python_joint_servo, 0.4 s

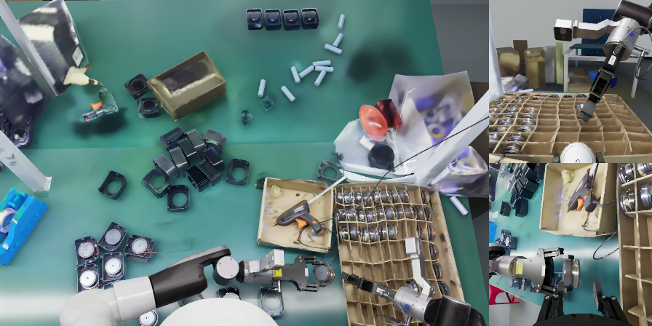R joints -72 51 59 -120 102 56 15, 270 -325 155, 47 62 -63, 0 -72 -70, 39. L joints -44 13 86 -81 -44 -3 -20, 290 -252 115, -2 -99 -16, -100 1 4, 49. Camera 76 -25 1269, 43 -3 -90, -3 -100 2
right.servo_j([-1.254, 0.890, 1.031, -2.096, 1.784, 0.975, 0.263])
right.gripper.move(0.039)
left.servo_j([-0.769, 0.226, 1.494, -1.419, -0.762, -0.045, -0.352])
left.gripper.move(0.049)

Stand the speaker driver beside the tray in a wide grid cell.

right.servo_j([-1.259, 0.902, 1.015, -2.089, 1.882, 0.979, 0.223])
right.gripper.move(0.040)
left.servo_j([-0.744, 0.216, 1.484, -1.388, -0.762, -0.116, -0.359])
left.gripper.move(0.029)
